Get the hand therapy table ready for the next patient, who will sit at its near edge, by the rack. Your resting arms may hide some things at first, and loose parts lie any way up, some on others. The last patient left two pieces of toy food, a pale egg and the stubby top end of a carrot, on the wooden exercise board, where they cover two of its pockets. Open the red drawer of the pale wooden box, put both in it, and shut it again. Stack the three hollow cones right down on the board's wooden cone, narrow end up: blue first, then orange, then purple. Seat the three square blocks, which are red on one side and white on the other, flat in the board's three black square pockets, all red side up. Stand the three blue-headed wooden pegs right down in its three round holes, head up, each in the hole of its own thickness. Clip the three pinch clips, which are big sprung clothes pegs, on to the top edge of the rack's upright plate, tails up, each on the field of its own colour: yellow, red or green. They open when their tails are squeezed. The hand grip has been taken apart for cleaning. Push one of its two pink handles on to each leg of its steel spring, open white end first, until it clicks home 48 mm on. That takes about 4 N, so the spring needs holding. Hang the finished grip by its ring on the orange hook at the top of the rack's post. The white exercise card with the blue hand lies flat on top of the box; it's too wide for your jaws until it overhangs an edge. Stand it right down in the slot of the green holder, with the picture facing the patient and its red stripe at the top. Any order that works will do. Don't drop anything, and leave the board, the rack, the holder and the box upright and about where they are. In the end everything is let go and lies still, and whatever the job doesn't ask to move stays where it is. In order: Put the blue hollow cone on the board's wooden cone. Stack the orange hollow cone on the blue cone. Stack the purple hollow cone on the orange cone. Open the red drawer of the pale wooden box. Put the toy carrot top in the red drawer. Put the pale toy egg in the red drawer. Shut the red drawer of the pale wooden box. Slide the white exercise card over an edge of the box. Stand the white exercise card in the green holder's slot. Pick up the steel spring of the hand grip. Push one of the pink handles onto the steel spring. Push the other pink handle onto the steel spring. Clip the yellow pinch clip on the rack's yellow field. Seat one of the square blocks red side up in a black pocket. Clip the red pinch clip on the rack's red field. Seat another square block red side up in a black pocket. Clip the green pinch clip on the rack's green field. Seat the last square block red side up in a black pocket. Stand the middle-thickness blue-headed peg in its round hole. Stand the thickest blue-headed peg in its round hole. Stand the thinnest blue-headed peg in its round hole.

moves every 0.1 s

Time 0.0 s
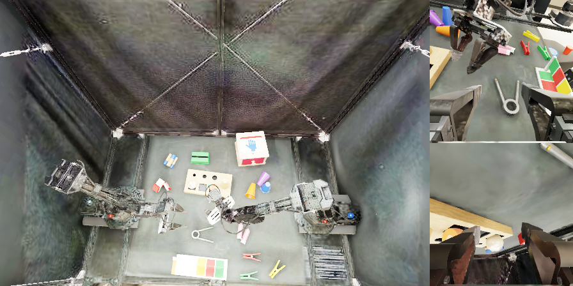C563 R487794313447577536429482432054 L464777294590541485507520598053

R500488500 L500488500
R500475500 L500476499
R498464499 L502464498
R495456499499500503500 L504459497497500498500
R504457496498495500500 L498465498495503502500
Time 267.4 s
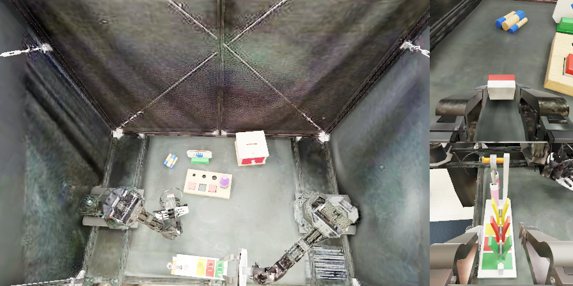C563 R497772247414551510511500599046 L438803328480551584403498478034

L502498501
L501498501
hold
hold
hold
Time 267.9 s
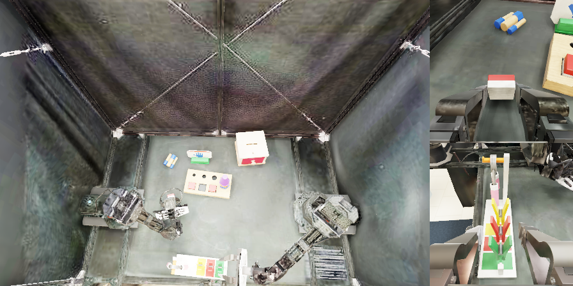C563 R497772247414551510511500599046 L439803328481550584402499479034

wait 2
L500502500
L500506500
L500508500
L500509499
L500507500
L500504500
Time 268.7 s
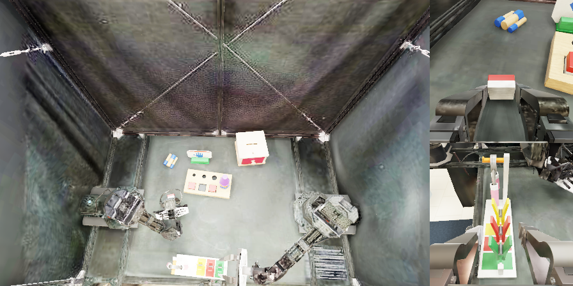C563 R497772247414551510511500599046 L438804328481549585402500479034

L500500500
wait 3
L501501500500500500514
L501501499500500500514
L500501499500500500512
hold
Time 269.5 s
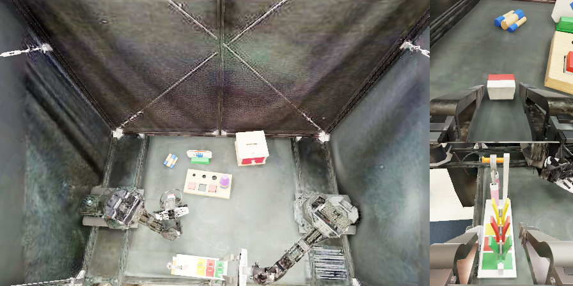C563 R497772247414551510511500599046 L438805328481550585402500479046

hold
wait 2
L500494500
L500488500
L501477500
L501469500
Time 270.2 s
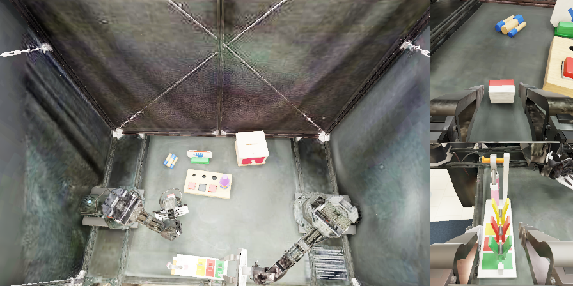C563 R497772247414551510511500599046 L438800328481549585402499479046

L501477500492500497500
L501487500484501495500
L501494501479500494500
L500496502478500494500
L501497502478500493500
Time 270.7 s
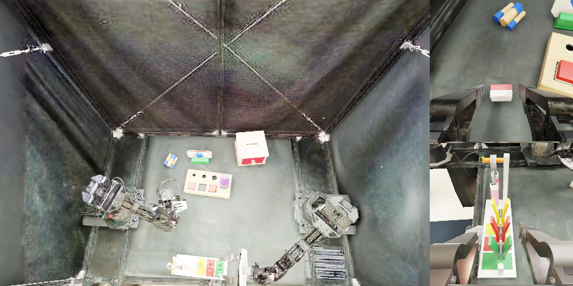C563 R497772247414551510511500599046 L439796327485570570402499480046

L501498502478500493500
L501497502478500493500
L501497503478499494500
L502497502478499493500
L502497502478499493500
